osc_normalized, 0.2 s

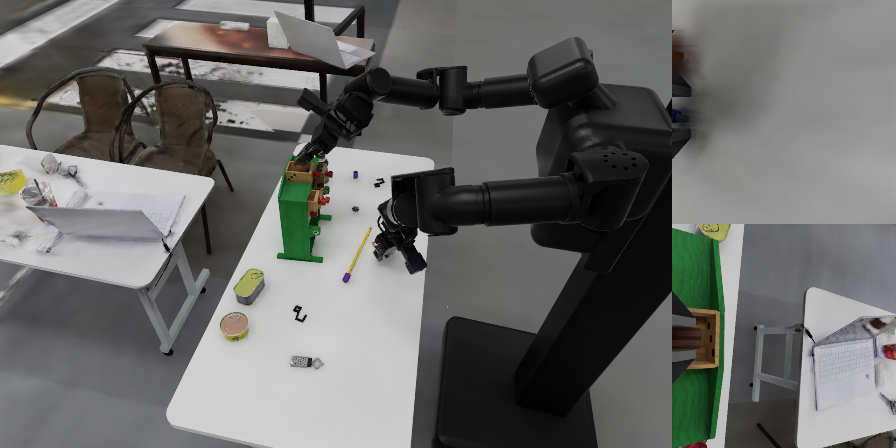R 669 -30 319, 66 8 -75, 13 -99 0, 16. L 414 3 18, 24 -24 -94, 72 69 1, 23. Camera 330 950 1042, 17 -70 -69, -97 -24 0

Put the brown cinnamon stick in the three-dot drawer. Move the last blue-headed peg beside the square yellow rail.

[0.019, 0.002, -0.041, -0.004, 0.011, -0.013, 1.00, 0.000, 0.000, 0.000, 0.000, 0.000, 0.000, 0.54]
